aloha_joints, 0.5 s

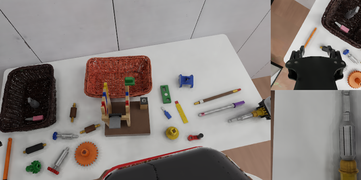R joints 15 83 -71 -36 -133 -70 45, 268 -569 21, 13 -3 -99, 99 7 13, 35. L joints 5 -66 86 102 -61 -75 -39, 302 484 169, 35 11 -93, 48 -88 7, 59. Camera 112 38 792, 44 -10 -89, -21 -98 0
[0.080, -1.151, 1.506, 1.782, -1.056, -1.308, -0.674, 1.00, 0.269, 1.449, -1.245, -0.624, -2.315, -1.221, 0.794, 0.59]

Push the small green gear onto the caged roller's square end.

[0.080, -1.151, 1.506, 1.782, -1.056, -1.308, -0.674, 1.00, 0.193, 1.467, -1.264, -1.066, -2.362, -1.476, 1.108, 0.00]
